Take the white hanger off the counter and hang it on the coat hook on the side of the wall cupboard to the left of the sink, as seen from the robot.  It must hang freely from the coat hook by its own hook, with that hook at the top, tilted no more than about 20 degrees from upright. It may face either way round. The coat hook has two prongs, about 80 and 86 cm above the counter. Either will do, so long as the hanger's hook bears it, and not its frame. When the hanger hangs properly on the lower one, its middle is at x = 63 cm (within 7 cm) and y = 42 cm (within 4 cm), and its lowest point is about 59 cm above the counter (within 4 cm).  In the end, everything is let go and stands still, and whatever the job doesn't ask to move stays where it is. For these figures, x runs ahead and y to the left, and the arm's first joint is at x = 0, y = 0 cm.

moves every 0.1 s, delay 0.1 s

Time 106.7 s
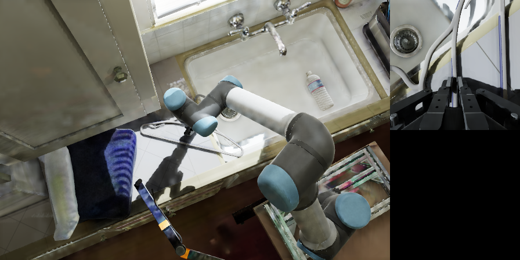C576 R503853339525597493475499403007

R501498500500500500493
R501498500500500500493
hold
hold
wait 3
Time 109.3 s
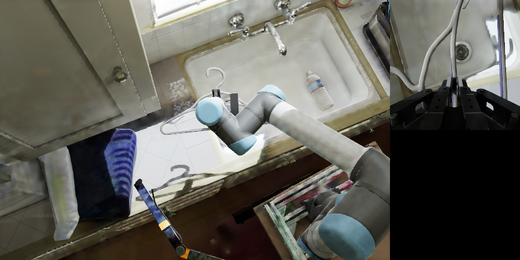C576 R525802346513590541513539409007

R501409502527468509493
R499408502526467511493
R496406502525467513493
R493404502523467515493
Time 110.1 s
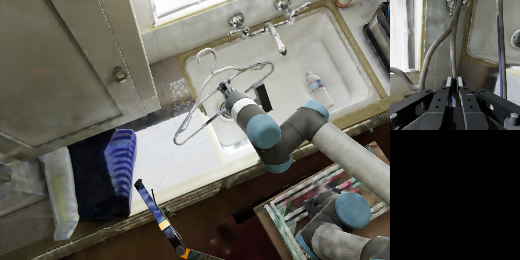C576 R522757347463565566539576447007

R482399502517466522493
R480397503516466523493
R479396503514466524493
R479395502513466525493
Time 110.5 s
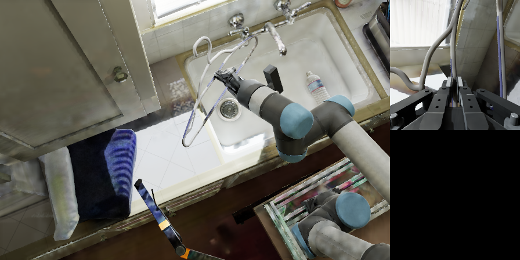C576 R518733348435547559535588469007

R479395502512466525493
R479395502512466525493
R479398502512467525493
R480401502511468524493
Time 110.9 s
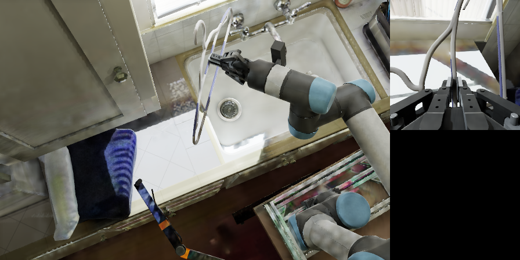C576 R512708349412526541522597486007

R483412502510471522493
R485423501509474519493
R489441501507480514493
R491456501505484511493
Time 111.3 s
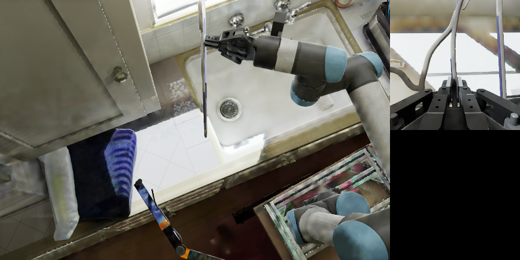C576 R508687349402506520506600497007

R494472501503490507493
R496484501502494504493
R498492501501497502493
R499496501
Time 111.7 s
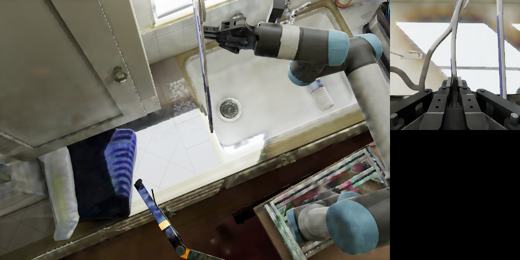C576 R507680349401500512500600500007

R499498502
R499499502
hold
hold
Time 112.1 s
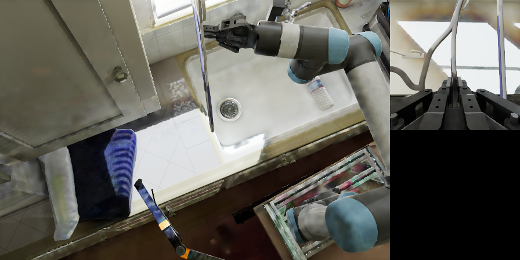C576 R507680349401500512500600500007

hold
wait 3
R496500502499499500493
R491500505498498500493
R479499513496497499493
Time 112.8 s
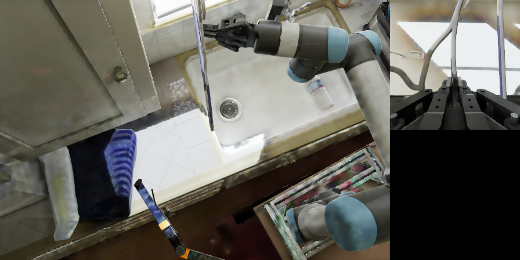C576 R506680350401500512500600500007

R468498520494495498493
R454497528492493498493
R444497534491492497493
R442497532491491497493
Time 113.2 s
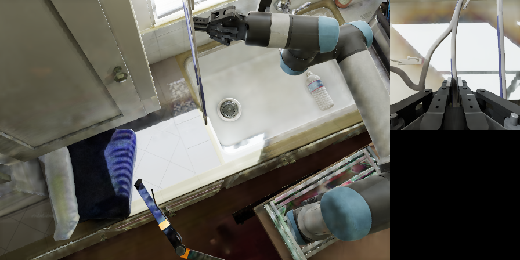C576 R498679355400502507501600495007

R444498529492492497493
R449498520494493498493
R453499513495494499493
R457500504497494499493
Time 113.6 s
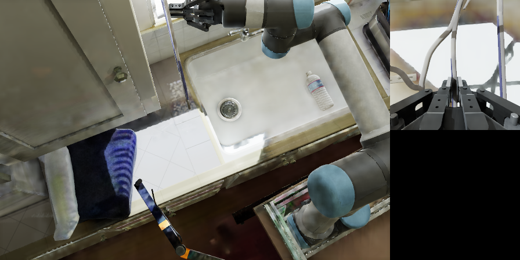C576 R485679362400504500504599489007

R459500497498495499493
R464504495499496500493
R469508494499497500493
R478513496
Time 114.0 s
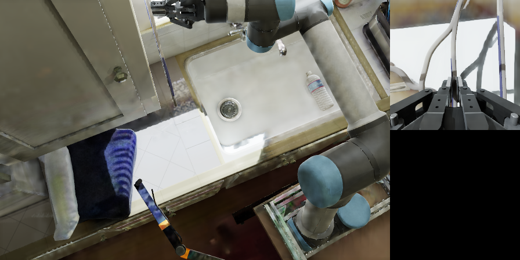C576 R476679362400504496505599487007

R485516498
R490518500
R494519502
R496519503
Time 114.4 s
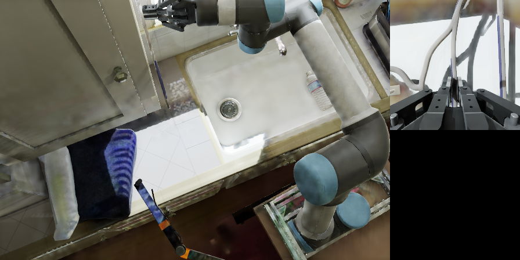C576 R473682361400504496505599487007

R497518503
R498514502
R498510501
R498507500
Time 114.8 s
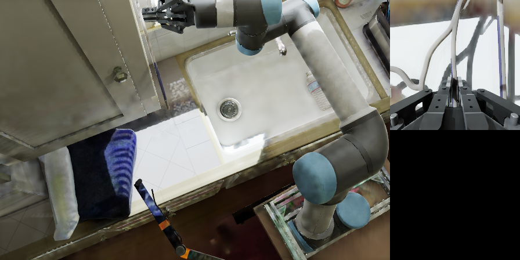C576 R472685362400504496505599488007

R499505500
R499504500
R499503500
R499503500
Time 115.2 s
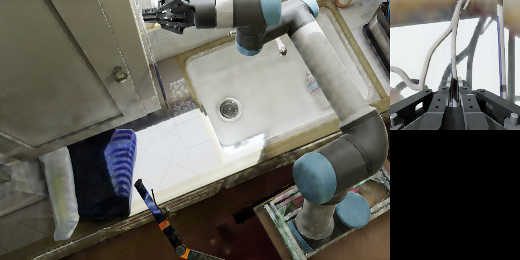C576 R472686362400504496505599487007

R499502500
hold
hold
hold
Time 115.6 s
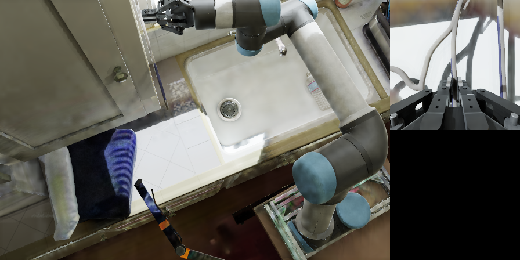C576 R472687362400504495505599487007

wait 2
R500499500500500500531
R501499500500500500531
R501499500500500500531
R501499500500500500531
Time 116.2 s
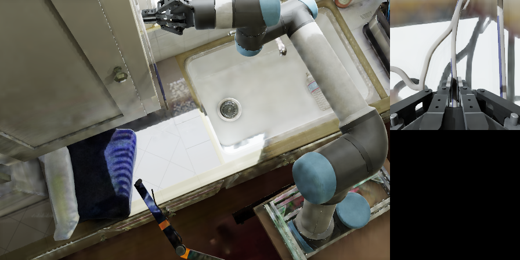C576 R472687362400504495505599487012

R505499500500500500521
R509499500500500500507
R520499500
R529498500
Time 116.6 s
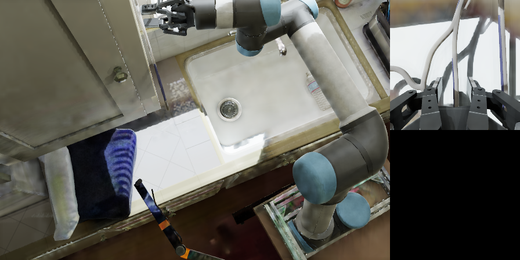C576 R473687362400504495505599487038

R544498498501503500540
R555497495501505500540
R564498490501509500540
R569499486501512500540
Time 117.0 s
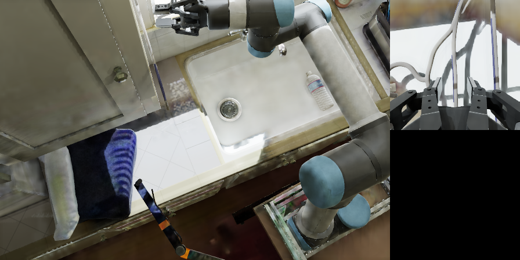C576 R483687362400505498505599486051

R564499484501512500534
R558500484501512500520
R546500487500510500507
R535500490500508500507
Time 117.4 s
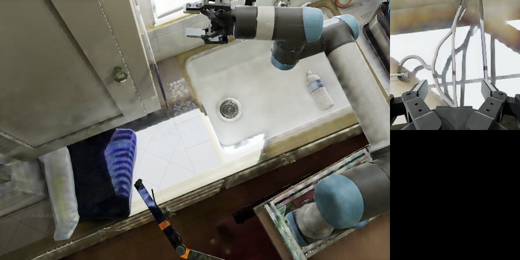C576 R498687358400505508504599486084

R523500493500505500500
R514500496500503500500
R508499497
R504499498
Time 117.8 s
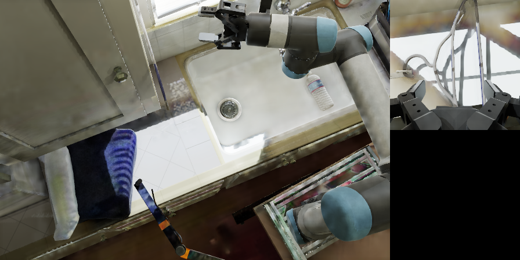C576 R503687357401505512503599486085

R503499499
R502499499
hold
hold
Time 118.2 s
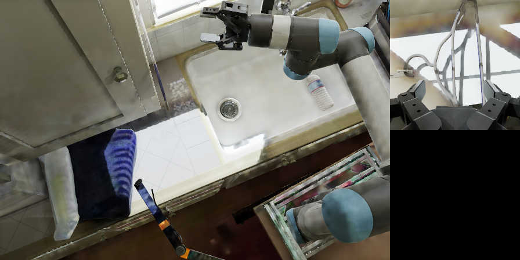C576 R504687357401505512503599486085

hold
hold
hold
hold
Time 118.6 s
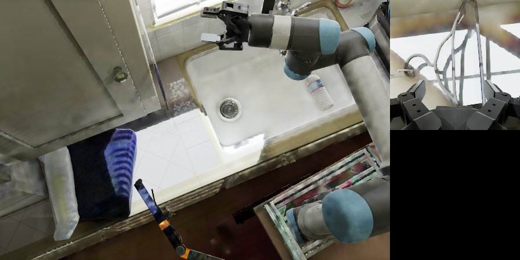C576 R504687357401505512503599486085

hold
hold
hold
hold
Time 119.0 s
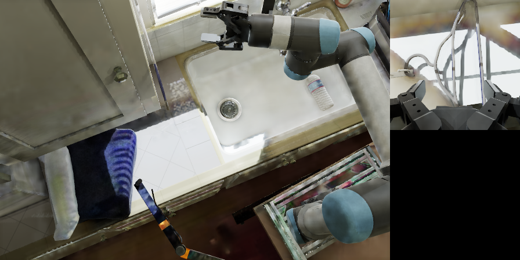C576 R504687357401505512503599486085

hold
hold
hold
hold
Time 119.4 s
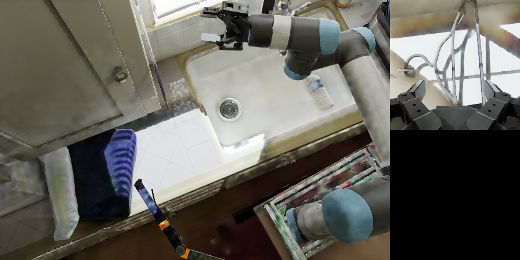C576 R504687357401505512503599486085

done
